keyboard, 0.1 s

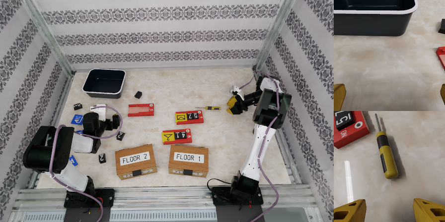R 297 861 597, -78 63 6, 27 24 93, 44. L -327 837 544, 3 44 90, 100 1 -4, 93. Camera 893, -2 83 56, 100 3 0

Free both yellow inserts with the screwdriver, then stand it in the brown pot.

R> w1
